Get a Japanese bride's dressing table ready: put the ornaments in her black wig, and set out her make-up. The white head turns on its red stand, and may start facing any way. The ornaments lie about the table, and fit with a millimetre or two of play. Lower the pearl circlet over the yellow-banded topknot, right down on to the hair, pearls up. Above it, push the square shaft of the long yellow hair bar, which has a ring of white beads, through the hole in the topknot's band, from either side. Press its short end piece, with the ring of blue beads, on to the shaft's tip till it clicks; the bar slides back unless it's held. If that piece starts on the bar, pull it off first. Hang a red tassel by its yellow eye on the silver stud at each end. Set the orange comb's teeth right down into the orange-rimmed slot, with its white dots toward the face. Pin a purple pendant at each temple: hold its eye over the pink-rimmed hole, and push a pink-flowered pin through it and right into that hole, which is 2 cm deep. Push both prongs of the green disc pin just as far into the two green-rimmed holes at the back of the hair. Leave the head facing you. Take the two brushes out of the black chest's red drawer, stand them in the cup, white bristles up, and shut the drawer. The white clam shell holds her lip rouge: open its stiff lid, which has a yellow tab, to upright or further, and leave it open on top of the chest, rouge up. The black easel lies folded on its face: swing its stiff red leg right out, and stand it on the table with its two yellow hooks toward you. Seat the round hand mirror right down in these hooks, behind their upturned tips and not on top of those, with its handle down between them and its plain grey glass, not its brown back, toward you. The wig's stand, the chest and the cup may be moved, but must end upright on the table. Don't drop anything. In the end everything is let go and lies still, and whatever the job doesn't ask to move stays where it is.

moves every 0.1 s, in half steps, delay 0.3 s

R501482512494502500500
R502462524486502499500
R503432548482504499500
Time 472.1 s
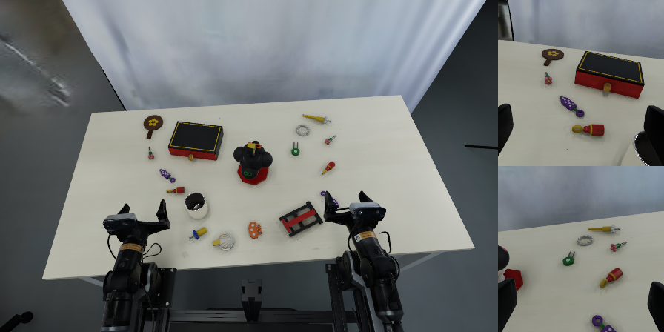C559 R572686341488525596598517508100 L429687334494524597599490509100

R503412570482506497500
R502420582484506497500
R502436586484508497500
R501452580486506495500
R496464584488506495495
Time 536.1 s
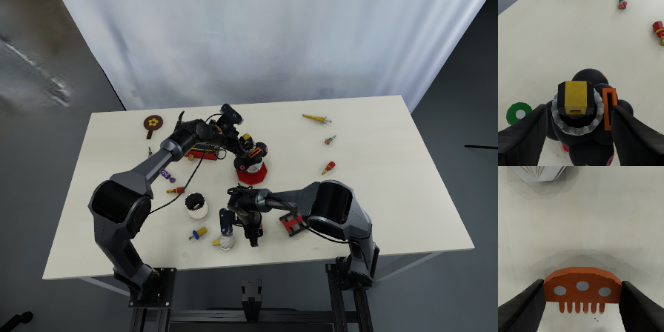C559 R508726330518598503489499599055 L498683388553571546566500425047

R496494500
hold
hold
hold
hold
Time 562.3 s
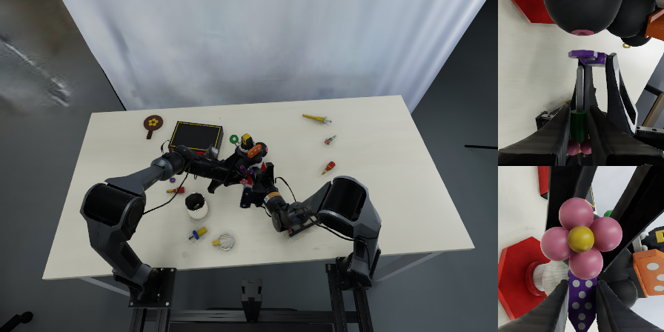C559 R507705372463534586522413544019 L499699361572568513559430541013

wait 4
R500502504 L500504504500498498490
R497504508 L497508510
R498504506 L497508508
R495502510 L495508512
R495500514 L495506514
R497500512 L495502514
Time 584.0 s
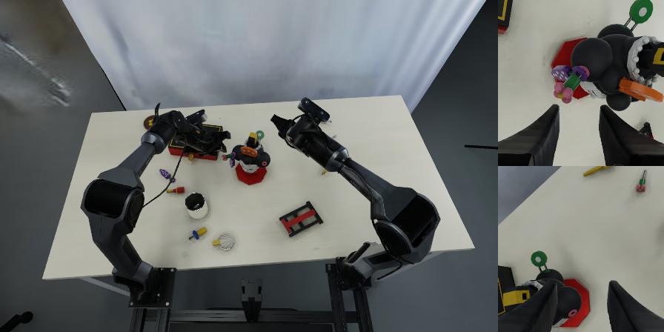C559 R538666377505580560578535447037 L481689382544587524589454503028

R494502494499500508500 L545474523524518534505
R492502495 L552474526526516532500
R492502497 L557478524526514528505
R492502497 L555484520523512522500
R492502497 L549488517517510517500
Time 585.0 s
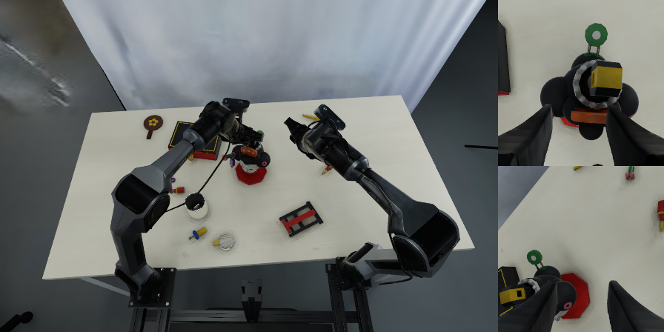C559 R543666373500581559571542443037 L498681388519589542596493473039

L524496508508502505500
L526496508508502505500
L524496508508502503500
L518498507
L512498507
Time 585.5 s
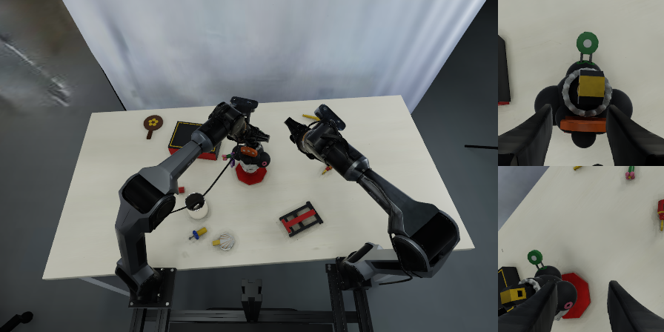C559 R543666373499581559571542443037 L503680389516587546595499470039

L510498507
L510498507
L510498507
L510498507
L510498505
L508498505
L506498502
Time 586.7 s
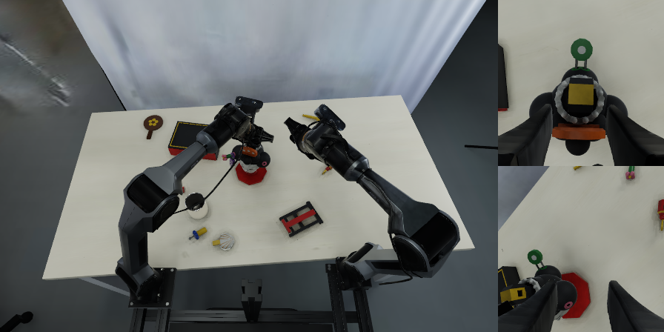C559 R543666373499581559571542443037 L505680389515586548595500469039

L501514510
L503524518
L501528520500502500500
L501526518
L499522516
L499520512498502502500
L499520510
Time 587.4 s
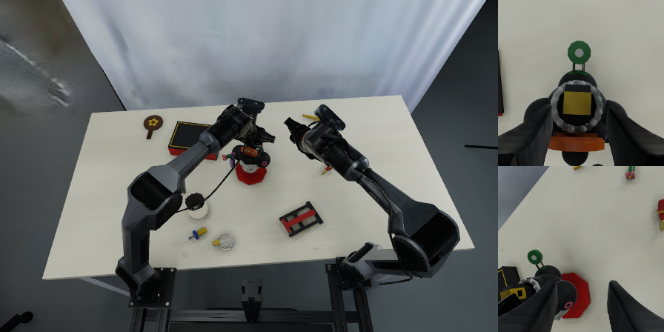C559 R543666373499581559571542443037 L506683391516586548595500469039

L499518510
L499514510
L497508508
L498502504
L496500502
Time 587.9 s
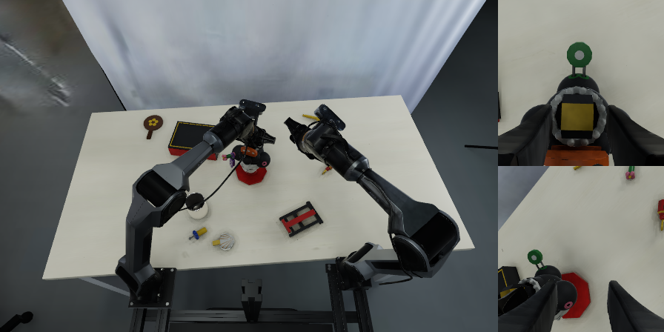C559 R543666373499581559571542443037 L507687393515587548595501468039

L496500502
L496500502500502498474
L496500502500502498474
L496500500498502500487
L496502498498500500492
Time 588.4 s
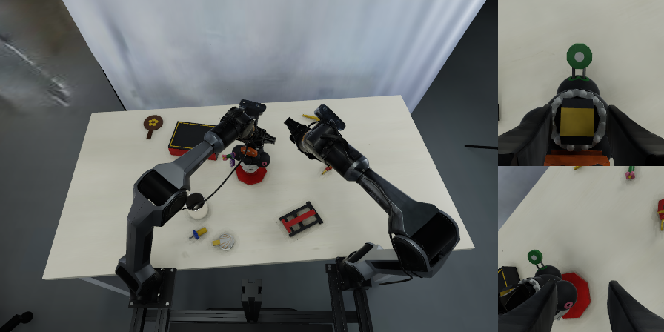C559 R543666373499581559571542443037 L507688394516586548595501468033

L496500498498500500492
L496500498498500500492
hold
hold
L500502498500508500490
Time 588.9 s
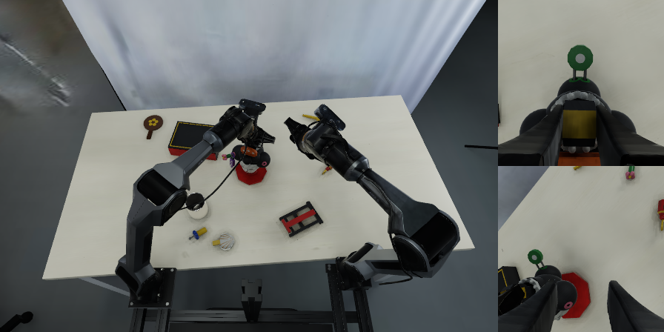C559 R543666373499581559571542443037 L507688395516586548594501467022

L502502496500518500490
L502500496500524502490
L504502496500528502490
L502502496500518502490
L500502498500510500490
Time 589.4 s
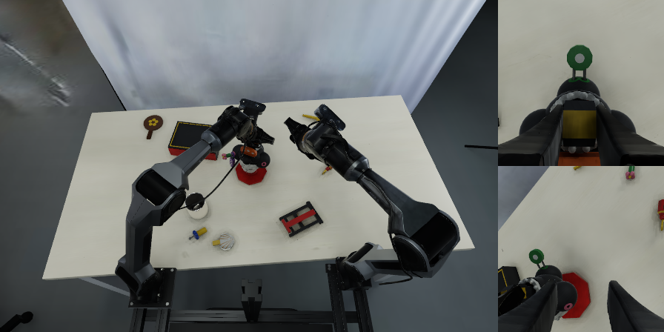C559 R543666373499581559571542443037 L507688394520586547592500461022

hold
hold
hold
hold
L498502498500500502509
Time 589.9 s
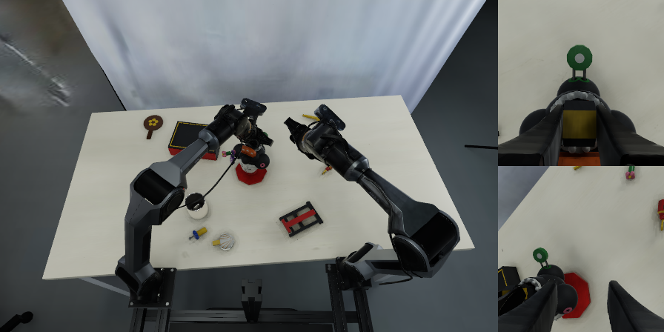C559 R543666373499581559571542443037 L508688394524586544588500452022

hold
hold
hold
hold
L500500498500500500514
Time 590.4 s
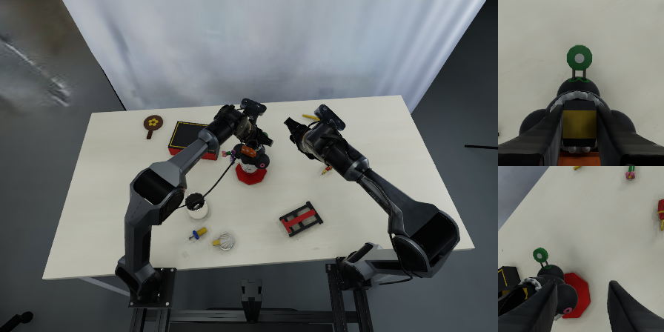C559 R543666373499581559571542443037 L508688394524586544588500452022

L500500498500500500508
L500490494500502500508
L501476490500502500505
L487462483502504502505
L473450478506506504500
L455454481509516513500
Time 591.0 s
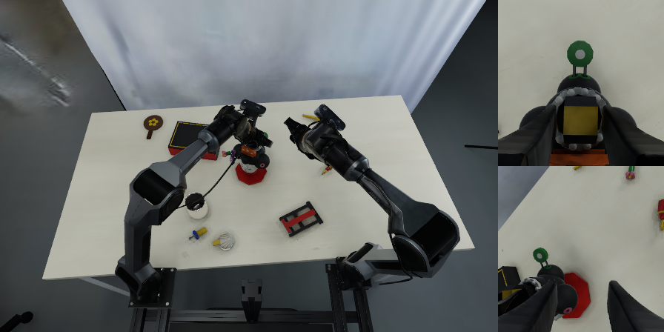C559 R543666373499581559571542443037 L507688393524587543588500452034

L437468482512524523500
L425488487514532531500
L421498489514536533500
L424510497512536535500
L427518507512536535500
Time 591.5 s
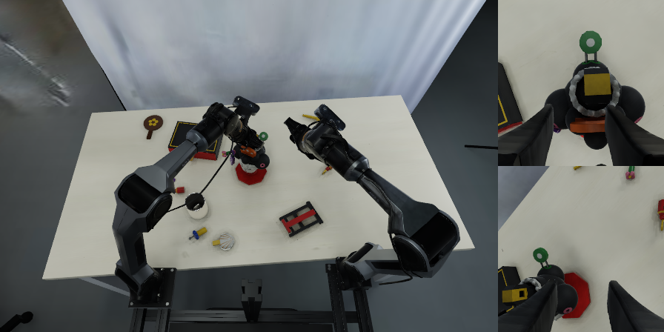C559 R543666373499581559571542443037 L499681389521587545583508445037

L429526515510536535500
L431532519508538537500
L431534517504538536500
L431534515504538536500
L431536511502538534500
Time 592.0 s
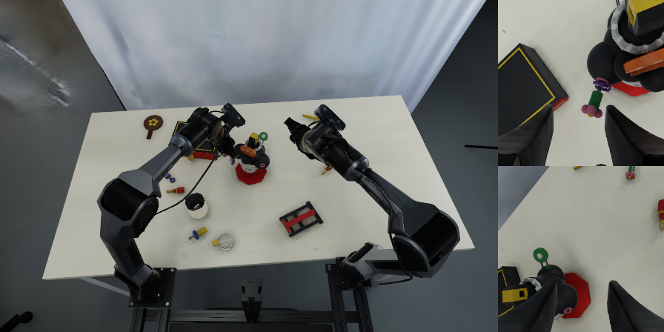C559 R543666373499581559571542443037 L482686388510589544563529428037

L431536509500538534500
L431534507498540534505
L431534505496540532505
L432534501494540532500
L432534497494540532500
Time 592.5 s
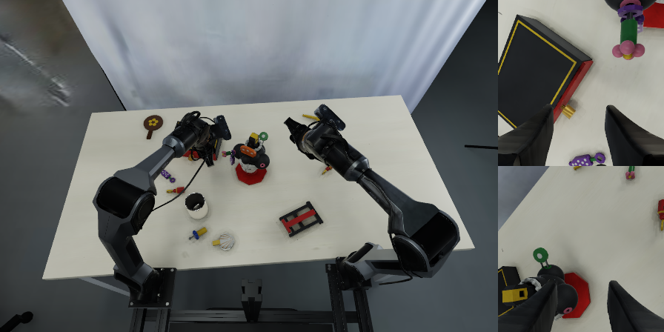C559 R543666373499581559571542443037 L464695389497591540530539413040

L434534494492542532500
L434532492490542529500
L437530490488542527500
L437530488488542527500
L437530486486542527500
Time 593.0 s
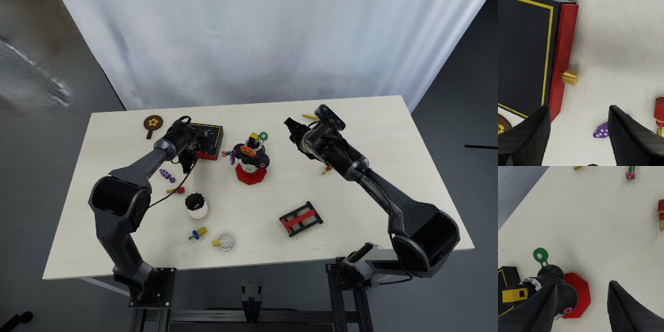C559 R543666373499581559571542443037 L450703386489593535501535406042

L439532484486542527500
L441530484484544525500
L447530484485542521500
L462520491489530515500
L472520500489528513500
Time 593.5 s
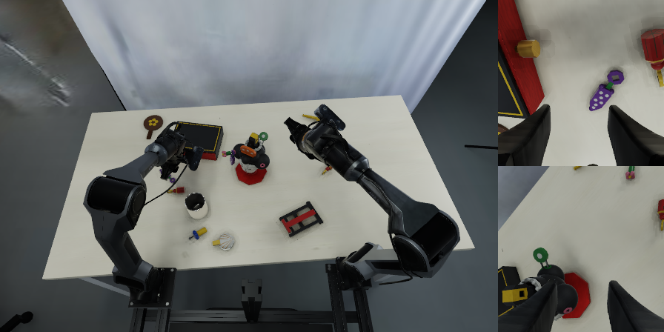C559 R543666373499581559571542443037 L436710382480594528469521407042

L477522508491526511500
L479526511489526511500
L481528509491522509500
L485524509491518507505
L489520511493516508505
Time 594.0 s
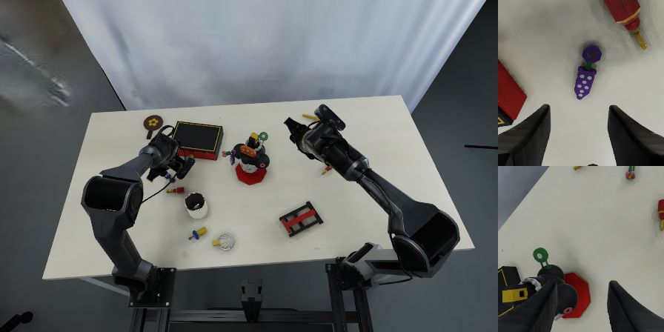C559 R543666373499581559571542443037 L429713380476594525450510414042

L489520511494514506500
L491518515496514506500
L491516517496514506500
L495510516498512504500
L499506516500508502500
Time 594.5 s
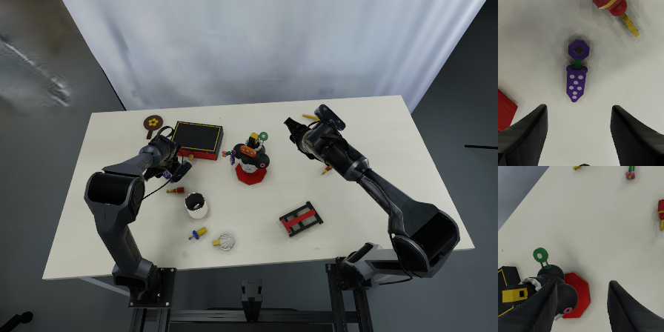C559 R543666373499581559571542443037 L425718381474594521440502420046

L501502514
L501502514
L501502512
L501502512
L501502510
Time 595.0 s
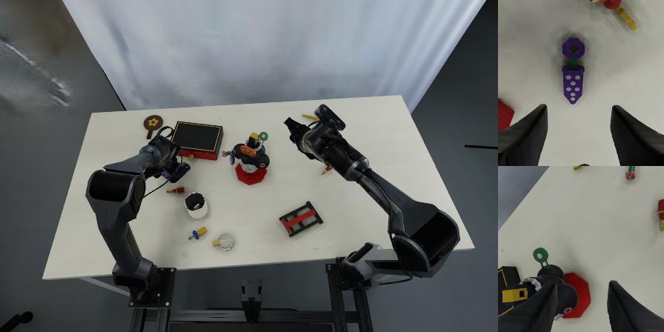C559 R543666373499581559571542443037 L424719381474594521438500422046

L502500506
hold
hold
hold
hold
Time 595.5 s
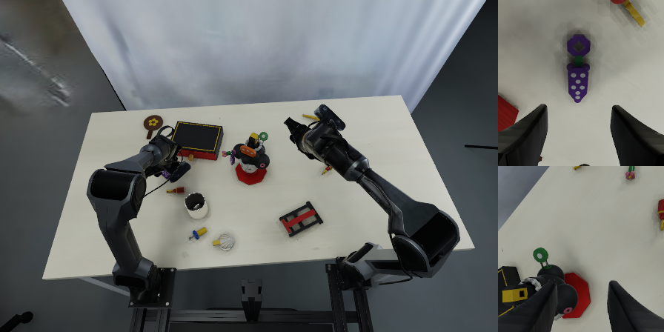C559 R543666373499581559571542443037 L424719383474594522436500423046

L498514504
L493528508
L489542511500500500494
L485550513502498500494
L485548511502496500495
L485544509
L490534503
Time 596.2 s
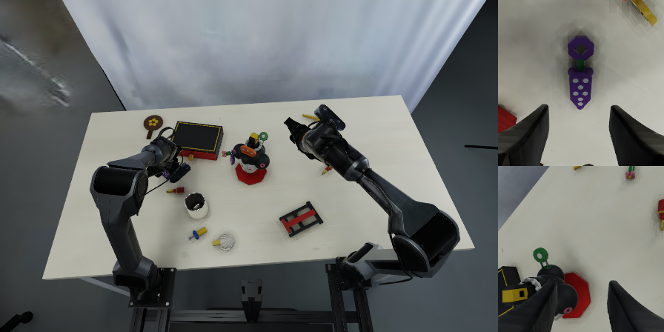C559 R543666373499581559571542443037 L423724384474594522435500424043

L492528501
L494516498
L496508498
L498504496
L498504494
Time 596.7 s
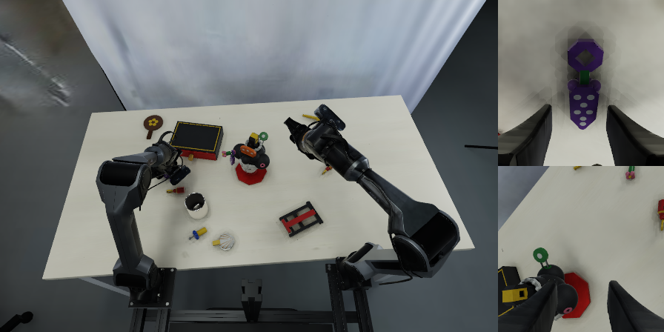C559 R543666373499581559571542443037 L421731386473594522436500423040

L498504494498498500490
L498504494498498500490
L498502494498498500495
L498502496
L498502496
L498502496
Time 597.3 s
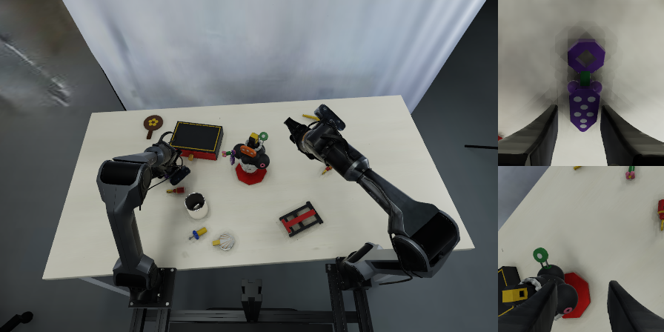C559 R543666373499581559571542443037 L421732387473594523436500423030

L500502496500500500479
L500502498500500498479
L500502498500500500490
L500500496500500500490
L500500498500500500490
hold
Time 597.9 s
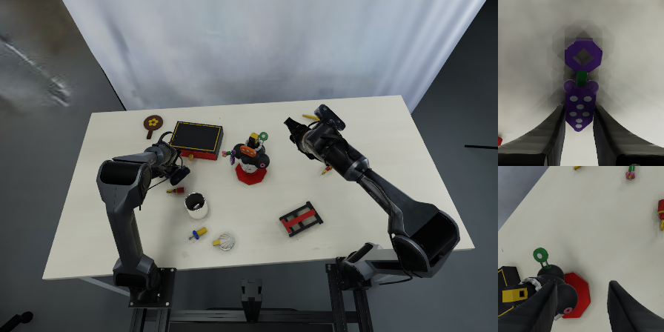C559 R543666373499581559571542443037 L421732386473594522436500423019

hold
L500484498
L500466498
L500450498
L500438502
L500452506
L501468510
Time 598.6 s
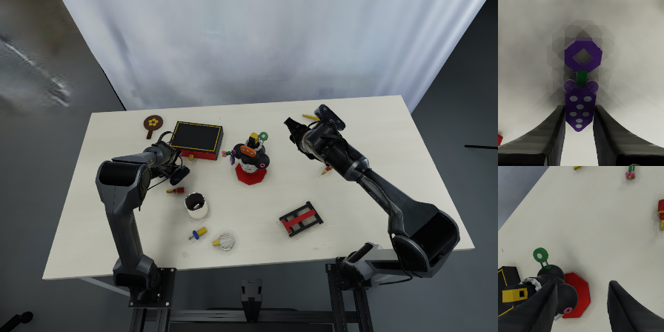C559 R543666373499581559571542443037 L421730386474594522436500423019

L501478512
L501482512
L501482512
L501480512
L501484510
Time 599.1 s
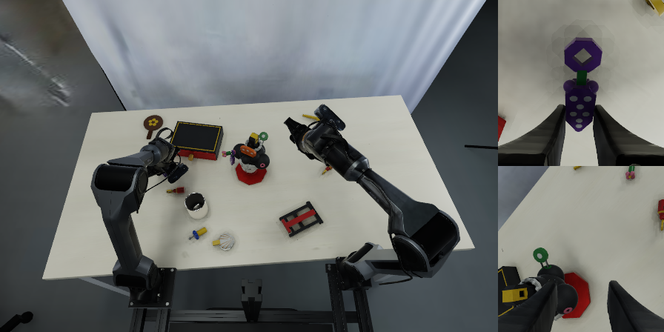C559 R543666373499581559571542443037 L421726385474594521436499423019

L501490508
L500496504
hold
hold
hold
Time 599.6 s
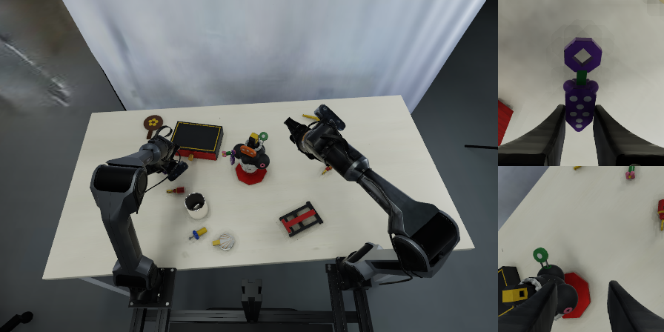C559 R543666373499581559571542443037 L421723386474594523436501423019

L499498492500490496490
L497496486500480494490
L496496476503468490490
L496496470505458488490
L496496464505452486490
L497500458501450486490
L497502456501450488490
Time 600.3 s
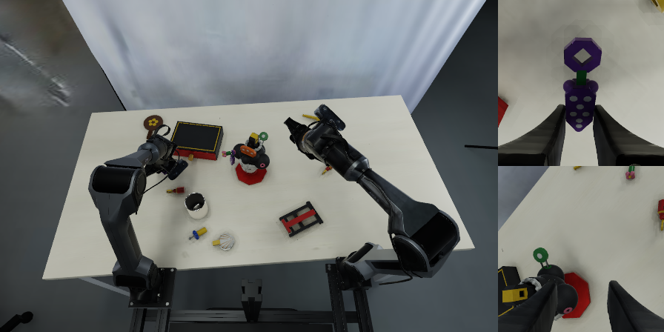C559 R543666373499581559571542443037 L421722385474594521445504417019

L497504454499450488490
L497508454499448488490
L499512456497448488490
L499514456497448490490
L501514454497448490490
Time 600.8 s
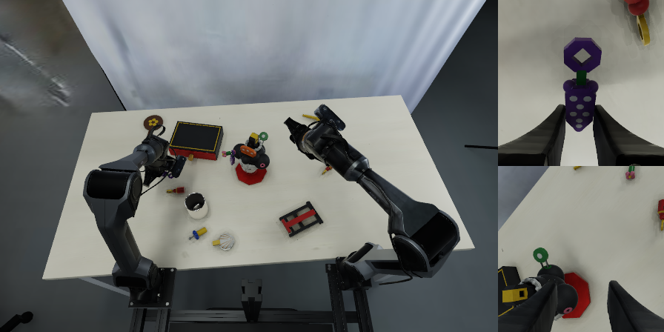C559 R543666373499581559571542443037 L420720378476596516476510404019

L501514454497448490490
L501514454495448492490
L503514454495448492490
L505512454495448492490
L505512456494448494490
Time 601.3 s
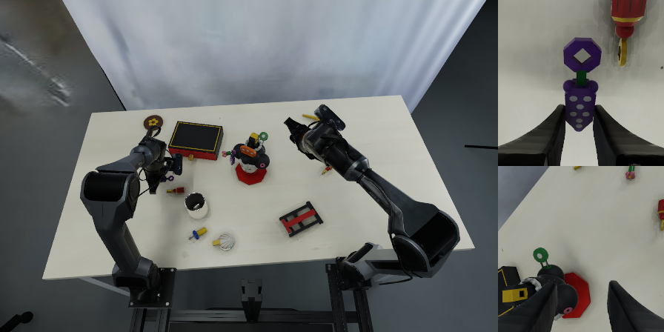C559 R543666373499581559571542443037 L420721371479597508511510401019

L505510456494448494490
L505510454494448496490
L507510454492448495490
L507510454492448495490
L509508455492448495490
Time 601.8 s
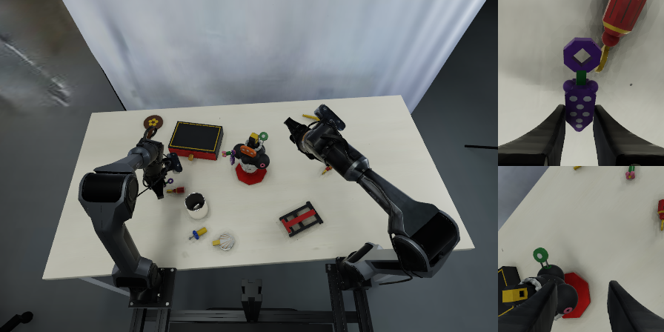C559 R543666373499581559571542443037 L421722364482598499545507411019

L509508455492448497490
L511508457492446497490
L511508457490446499490
L511506457490448499490
L511508455488448499490
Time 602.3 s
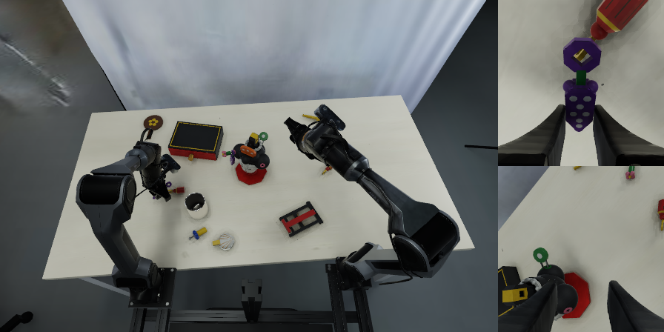C559 R543666373499581559571542443037 L423723357487599491573503432019

L511510457488448499490
L513516457484448501490
L513518457482450503490
L515522457480450503490
L513524457478452502490
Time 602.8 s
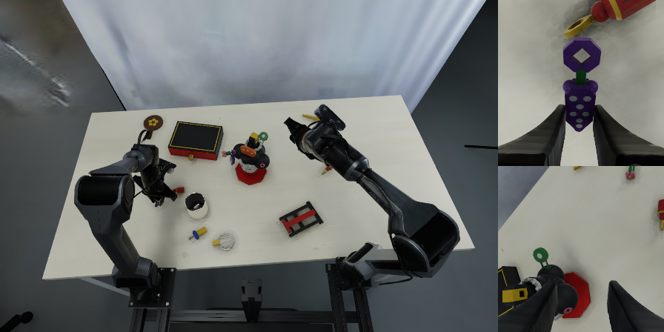C559 R543666373499581559571542443037 L425723351492598482592500462019

L510520465482466503490
L508522468484474503490
L508522470486478503490
L508524470486478501490
L506520474488482501490
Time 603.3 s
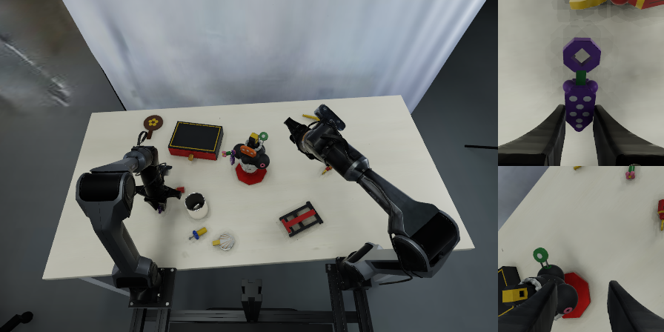C559 R543666373499581559571542443037 L427725346497596472600500490019

L503522478490488501490
L501524480492492501490
L501528480492492501490
L501524484494494502490
L501518488496496502490
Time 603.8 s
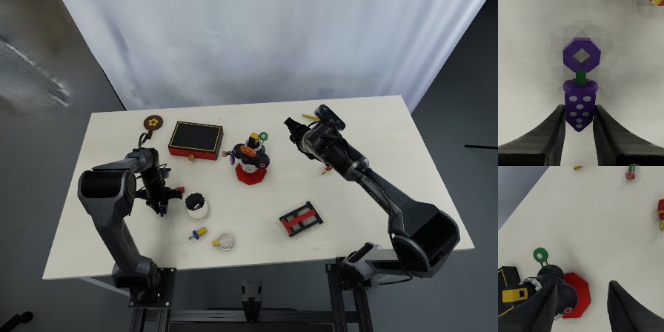C559 R543666373499581559571542443037 L428727344500595468600500500019

L501514490
L501514490
L501514490
L501512490
L501510492
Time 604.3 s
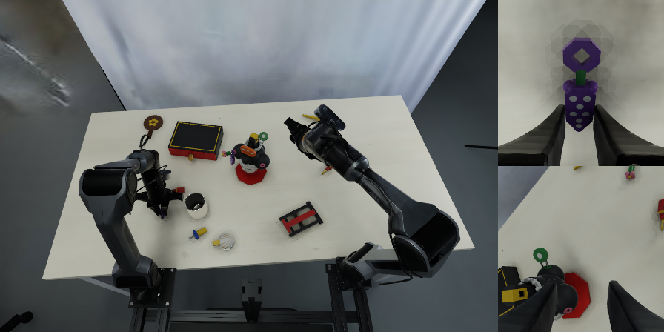C559 R543666373499581559571542443037 L428729343500594466600501502019

L498506496
hold
hold
hold
hold
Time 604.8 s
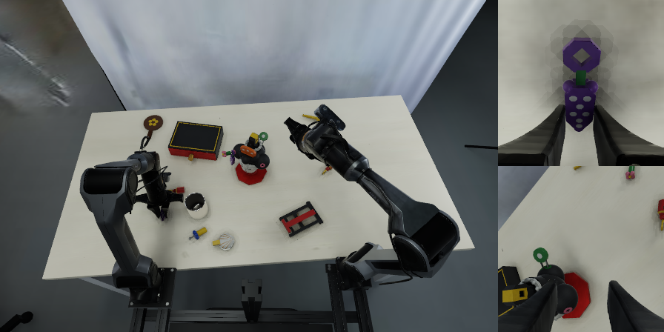C559 R543666373499581559571542443037 L428731342500594465600501503019

L500506498
L500512498
L500514498
L500508500
L500500500
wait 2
